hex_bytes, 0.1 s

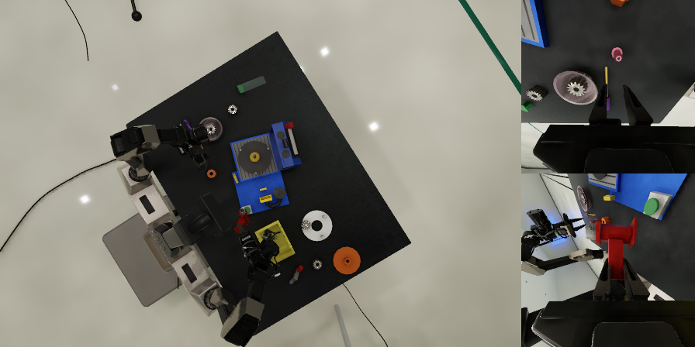R -91 1289 -147, -44 56 71, 14 82 -56, 22. L -293 1368 192, 4 100 -6, -86 0 -51, 31. Camera 1459, 0 100 6, 100 0 0

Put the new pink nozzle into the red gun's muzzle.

7E77D88A18127D27E1FFF88C80880280A798805B13
